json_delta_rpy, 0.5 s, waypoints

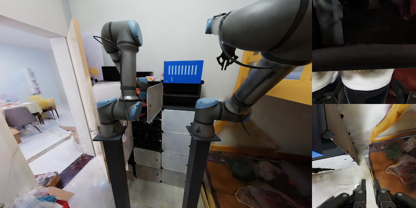R 224 -518 427, 31 -13 -94, -37 -93 0, 16. L 570 65 202, 98 -18 -1, 18 98 0, 81. Camera -562 6 387, 95 0 -30, 0 -100 0

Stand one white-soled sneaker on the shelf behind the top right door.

{"right": {"rotation": {"roll": -0.1, "pitch": 0.0, "yaw": -0.1}}, "left": {"position": {"x": 19.8, "y": -3.9, "z": -2.4}, "rotation": {"roll": 0.0, "pitch": -0.5, "yaw": 0.6}}}
